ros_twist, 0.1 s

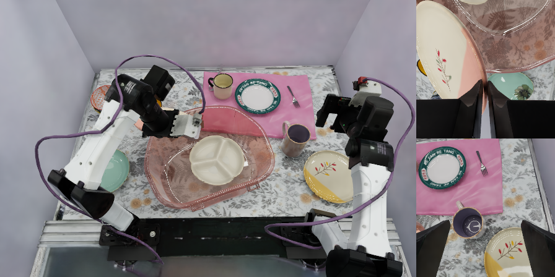R 298 -351 285, 91 -6 -41, -10 -99 -8, 91. L 235 174 274, 12 -24 -96, -97 17 -17, 5. Camera -186 20 958, 51 2 -86, 0 -100 -2

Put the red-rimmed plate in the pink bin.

right_twist: {linear: {x: 0.000, y: 0.000, z: 0.000}, angular: {x: 0.00, y: 0.00, z: 0.00}}
right_gripper: {position: 0.091}
left_twist: {linear: {x: -0.048, y: -0.049, z: -0.047}, angular: {x: -0.14, y: -0.07, z: -0.62}}
left_gripper: {position: 0.000}
